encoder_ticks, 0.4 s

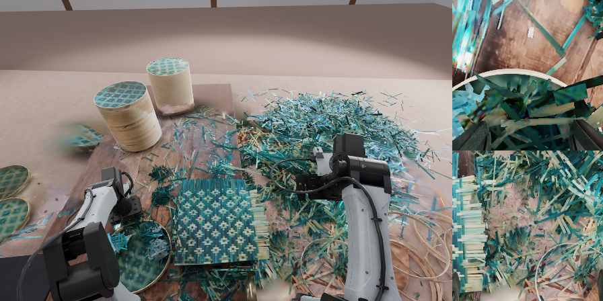R joints -14 78 97 -84 -7 -12, 277 -279 306, 44 1 -90, -1 -100 -2, 98. L joints 18 95 69 -51 0 -4, 325 338 100, 21 6 -98, 38 -92 2, 59. Camera -79 -11 847, 70 -1 -71, -3 -100 -1
1892,2936,3149,1097,1970,1917,98,2258,3133,2829,1471,2049,2001,59

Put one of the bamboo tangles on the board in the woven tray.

1892,2936,3149,1097,1970,1917,98,2275,2993,2701,1486,2050,1974,54
